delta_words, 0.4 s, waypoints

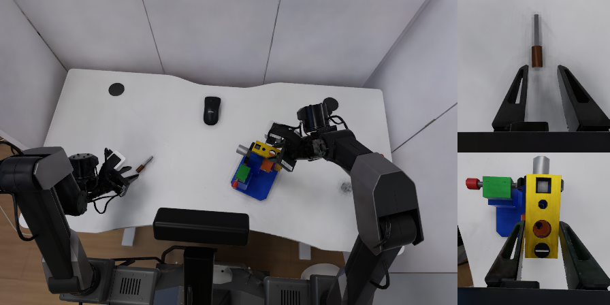R 135 775 315, -51 82 24, 42 0 91, 36. L -297 904 295, 46 71 53, 76 0 -65, 30. Camera 947, 1 93 38, 100 -1 0

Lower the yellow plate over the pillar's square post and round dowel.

R down 3 tipaway 0 close 11 L close 1
